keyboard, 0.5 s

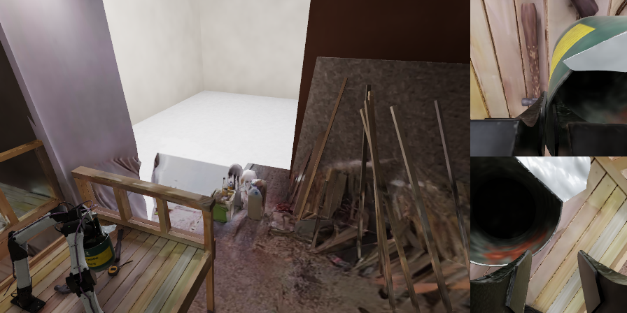R -765 1011 988, 3 72 69, 90 -32 29, 55. L -911 1100 1065, 14 91 38, 93 1 -36, 6. Camera 1363, 0 45 89, 100 0 0

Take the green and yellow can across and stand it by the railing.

R> d4 r7 w7 i4 e15 j13 x1 L> d8 f22 s1 k1 e1 j2 x6
